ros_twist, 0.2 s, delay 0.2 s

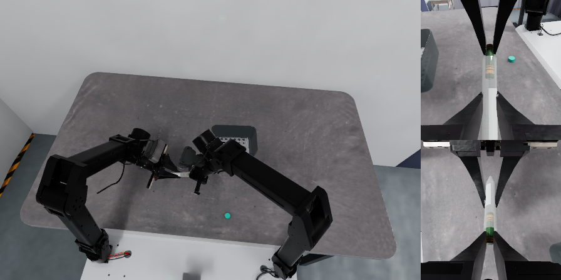R 249 17 150, 10 48 -87, 98 -18 1, 9. L 260 75 115, -16 -90 -41, -98 19 -1, 16. Camera -113 -47 942, 54 2 -84, 7 -100 3

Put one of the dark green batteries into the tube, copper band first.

right_twist: {linear: {x: 0.000, y: 0.000, z: 0.000}, angular: {x: 0.00, y: 0.00, z: 0.00}}
right_gripper: {position: 0.021}
left_twist: {linear: {x: 0.001, y: 0.001, z: -0.002}, angular: {x: 0.00, y: 0.00, z: 0.00}}
left_gripper: {position: 0.000}
